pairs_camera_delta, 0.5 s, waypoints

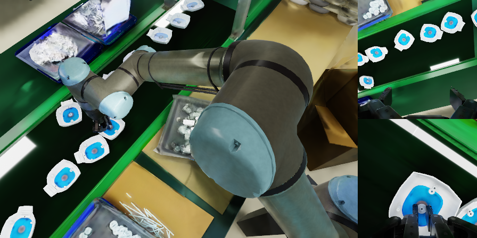R -266 23 851, 0 47 88, -7 88 -47, 14. L -496 219 281, -27 9 96, -84 47 -28, 88. Camera 776, 0 -47 -88

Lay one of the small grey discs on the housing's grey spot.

R: position x=+1 y=+0 z=-1 rotation rx=+0.2 ry=-0.1 rz=+0.0 grip=+15
